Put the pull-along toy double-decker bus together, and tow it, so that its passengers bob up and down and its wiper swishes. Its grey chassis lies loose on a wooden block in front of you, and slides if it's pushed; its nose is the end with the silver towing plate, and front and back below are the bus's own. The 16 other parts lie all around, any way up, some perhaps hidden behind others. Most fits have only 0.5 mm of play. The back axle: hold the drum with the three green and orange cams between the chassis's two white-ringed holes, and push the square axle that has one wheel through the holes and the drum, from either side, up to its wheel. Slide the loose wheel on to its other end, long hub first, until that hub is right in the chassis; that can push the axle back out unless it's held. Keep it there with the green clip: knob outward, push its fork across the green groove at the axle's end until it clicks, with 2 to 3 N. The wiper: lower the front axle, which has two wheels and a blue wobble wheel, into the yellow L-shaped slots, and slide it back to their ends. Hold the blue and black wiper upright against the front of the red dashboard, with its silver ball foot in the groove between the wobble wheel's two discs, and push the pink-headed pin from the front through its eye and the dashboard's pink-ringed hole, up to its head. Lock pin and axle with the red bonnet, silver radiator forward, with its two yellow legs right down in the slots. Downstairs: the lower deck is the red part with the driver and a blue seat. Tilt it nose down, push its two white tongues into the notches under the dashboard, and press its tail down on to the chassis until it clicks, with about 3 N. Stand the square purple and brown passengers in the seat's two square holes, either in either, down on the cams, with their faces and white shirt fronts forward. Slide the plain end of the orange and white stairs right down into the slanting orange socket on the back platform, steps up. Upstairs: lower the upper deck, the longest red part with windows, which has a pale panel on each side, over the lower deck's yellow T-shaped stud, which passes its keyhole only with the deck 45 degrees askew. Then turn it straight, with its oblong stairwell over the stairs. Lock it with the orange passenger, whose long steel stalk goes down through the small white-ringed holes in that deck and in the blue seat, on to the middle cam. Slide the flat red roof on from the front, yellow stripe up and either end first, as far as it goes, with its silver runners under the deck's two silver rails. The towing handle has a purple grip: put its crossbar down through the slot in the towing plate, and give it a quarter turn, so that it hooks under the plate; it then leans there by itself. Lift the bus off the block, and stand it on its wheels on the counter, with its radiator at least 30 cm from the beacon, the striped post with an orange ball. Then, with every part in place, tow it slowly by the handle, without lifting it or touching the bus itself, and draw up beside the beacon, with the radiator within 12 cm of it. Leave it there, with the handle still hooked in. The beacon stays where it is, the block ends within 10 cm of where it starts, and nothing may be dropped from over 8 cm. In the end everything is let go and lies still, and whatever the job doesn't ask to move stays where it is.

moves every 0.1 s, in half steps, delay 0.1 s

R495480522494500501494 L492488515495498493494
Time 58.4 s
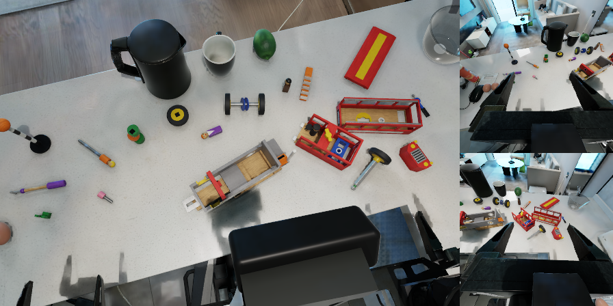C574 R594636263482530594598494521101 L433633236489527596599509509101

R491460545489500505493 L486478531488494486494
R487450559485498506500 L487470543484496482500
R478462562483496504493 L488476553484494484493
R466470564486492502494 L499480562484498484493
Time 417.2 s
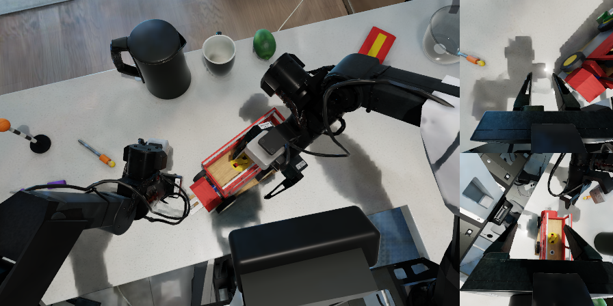C574 R510640279443569454437500578087 L463681287510590543598498482035

hold
hold
L490506503501512512500
L481510506501524524500
L476512511503526527500
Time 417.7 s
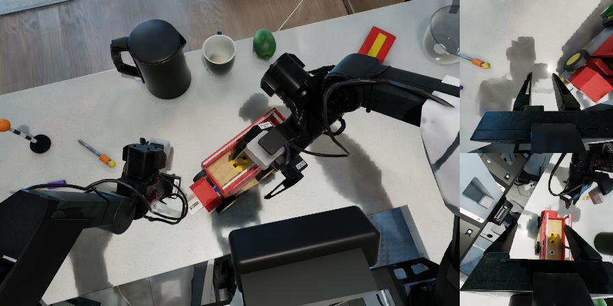C574 R510640279443569454437500578087 L461682288507590543597504476035

L478510515503526525500
L476510515503524527500
L476508513503526527500
L476508511501526526500
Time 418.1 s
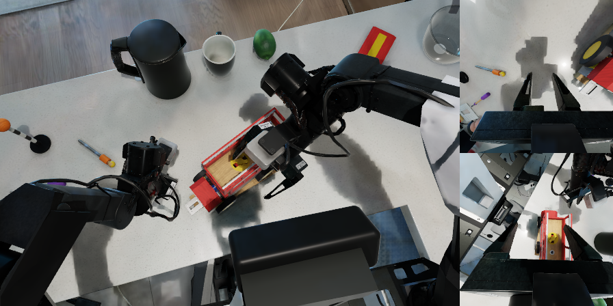C574 R510640279443569454437500578087 L457684290498590544587523457035

L475508511499524526500
L476510511499526526500
L475510511497526526500
L475510509497526526500
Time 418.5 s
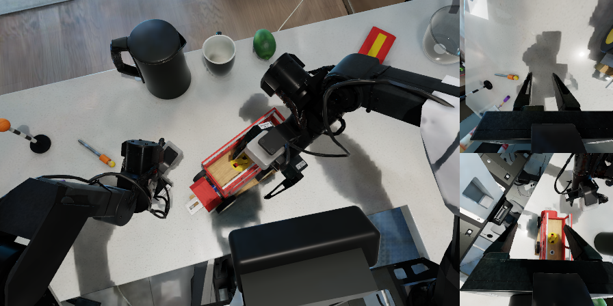C574 R510640279443569454437500578087 L452685292490589545571538440035

L475508511497526526500
L475508509495524526500
L475508509495524528500
L477506509495526528500
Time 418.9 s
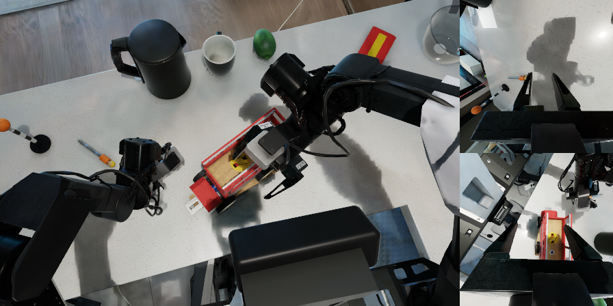C574 R510640279443569454437500578087 L447687293482588545549547427035

L477508507493526525500
L475506507493524525500
L475506507493524525500
L475506507491524525500
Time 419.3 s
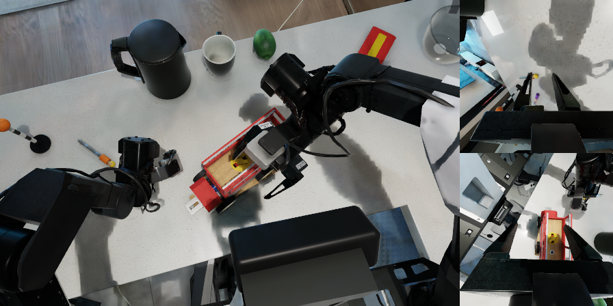C574 R510640279443569454437500578087 L442688294474586544524550417035

L475508507489524527500
L475506507489524527500
L475506505489524525500
L475506505489522525500
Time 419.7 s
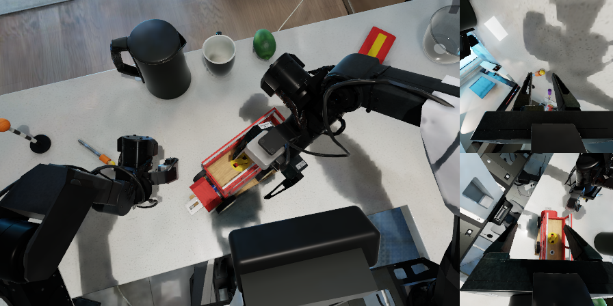C574 R510640279443569454437500578087 L437689295466584543498545411035

L475506505487522527500
L475506503487524527500
L475506505487522525500
L473506503485522524500
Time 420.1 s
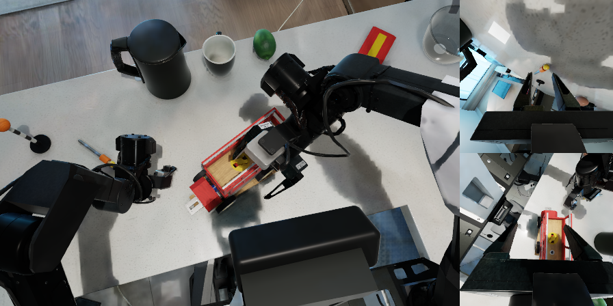C574 R510640279443569454437500578087 L431690296457580542472533410035

L476508499483522524500
L486502502490512513500
L488502503492510513500
L483500504490514517500
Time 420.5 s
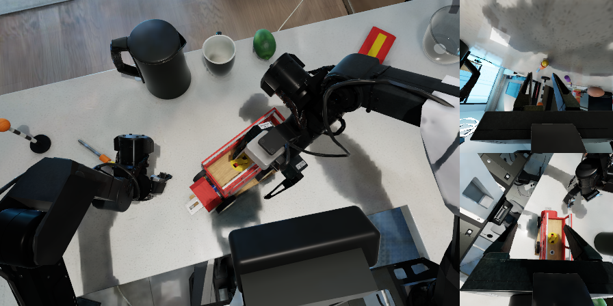C574 R510640279443569454437500578087 L428691296452578541458521411035

L484504502488512515500
L484504502488512515500
L484502502488514517500
L484504500488514517500
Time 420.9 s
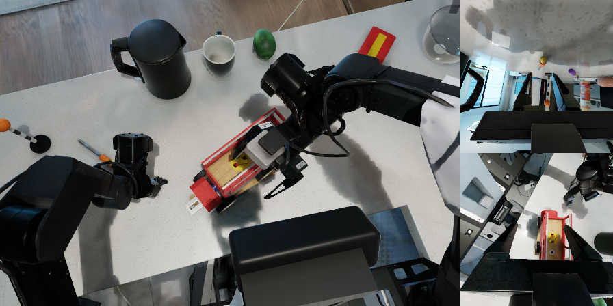C574 R510640279443569454437500578087 L425691296448576539448508415035

L490502501493508509500
L496502502
hold
hold
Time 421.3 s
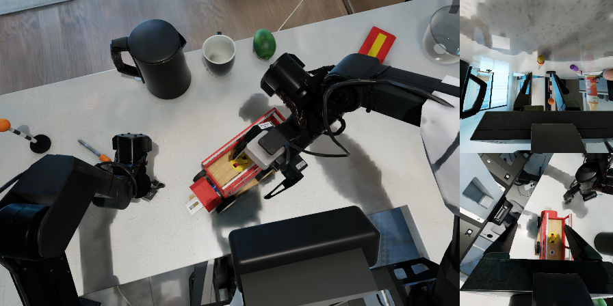C574 R510640279443569454437500578087 L424691296445574539443501418035

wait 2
L487516508500500498500
L478530513
L476530511502498498500
L483526510
L487520510
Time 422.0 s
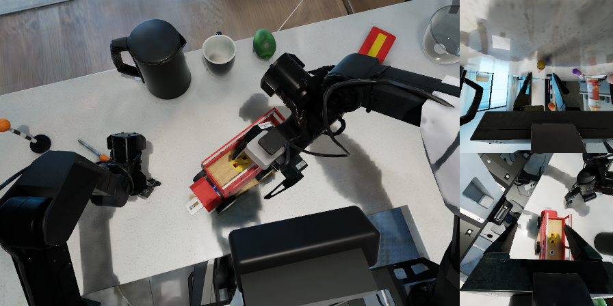C574 R510640279443569454437500578087 L420696298446575539443502418035

L487518510
L489516509
L491514507
L493508505
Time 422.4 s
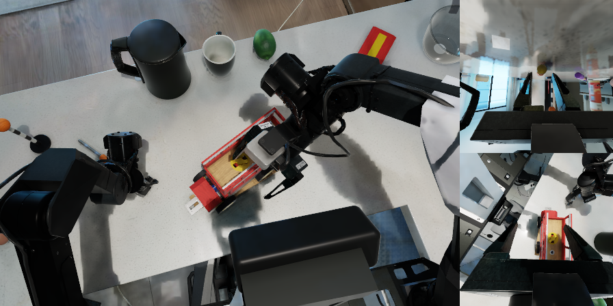C574 R510640279443569454437500578087 L418699300446575539443502418035

L493508505
L493508507
L493512507
L496508503502502498465
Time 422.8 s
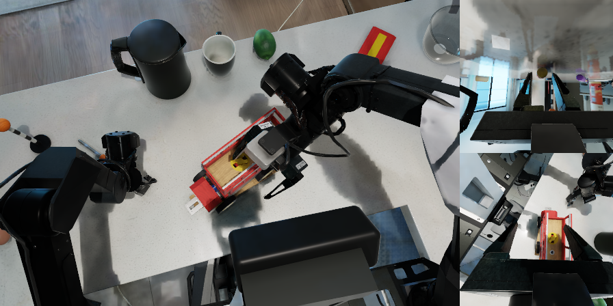C574 R510640279443569454437500578087 L416701301446575539443502418035

L498502502502502498465
L500500500500500500479
L500500498498500500483
L500500498500500500483
